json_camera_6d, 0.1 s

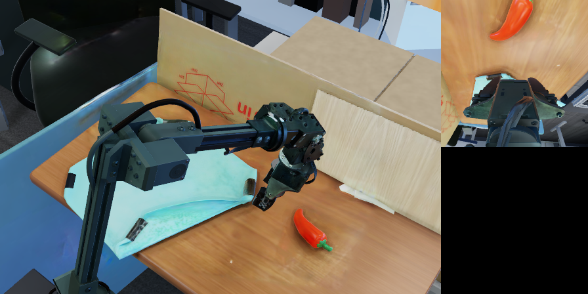R 73 70 855, -27 58 77, -42 65 -63, 40. Camera 732, 0 -70 -71
{"arm": {"position": [0.073, 0.070, 0.855], "rotation": [0.869, 0.491, -0.065, -0.416, 0.653, -0.633], "gripper": 0.040}}

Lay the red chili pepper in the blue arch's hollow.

{"arm": {"position": [0.098, 0.085, 0.844], "rotation": [0.850, 0.493, -0.187, -0.496, 0.626, -0.603], "gripper": 0.041}}
